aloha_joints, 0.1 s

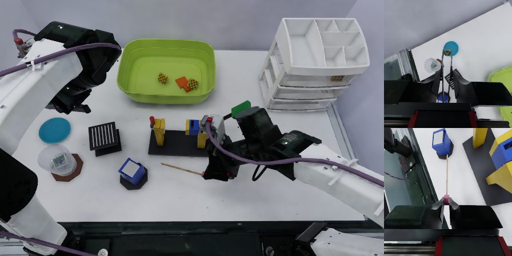R joints 35 77 46 -23 -39 -8, 189 -55 119, 3 77 -63, 83 -37 -41, 13. L joints -18 106 102 -90 -53 -84, 340 318 221, 19 78 -60, 92 -36 -17, 33. Camera -3 6 704, 49 -3 -87, -1 -100 3
[-0.314, 1.844, 1.775, -1.577, -0.923, -1.458, 0.37, 0.607, 1.346, 0.802, -0.397, -0.677, -0.146, 0.14]

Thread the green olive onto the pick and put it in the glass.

[-0.372, 1.763, 1.742, -1.584, -0.981, -1.352, 0.00, 0.643, 1.439, 0.938, -0.321, -0.767, -0.058, 0.00]
